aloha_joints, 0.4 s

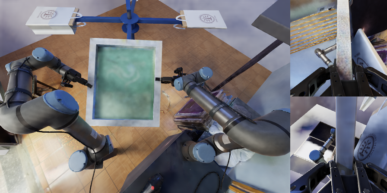R joints -71 -97 -107 -147 205 255, 471 -113 1023, 10 99 6, 38 2 -92, 37. L joints -62 -115 -76 -157 61 -78, 444 325 1006, -52 -83 -18, 36 -2 -93, 36. Camera 70 2 1654, 40 -4 -91, -5 -100 2
[-1.083, -2.012, -1.331, -2.733, 1.060, -1.361, 0.42, -1.242, -1.701, -1.862, -2.574, 3.575, 4.442, 0.42]

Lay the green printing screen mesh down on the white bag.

[-1.098, -2.092, -1.275, -2.775, 1.039, -1.414, 0.00, -1.265, -1.775, -1.798, -2.587, 3.548, 4.523, 0.00]
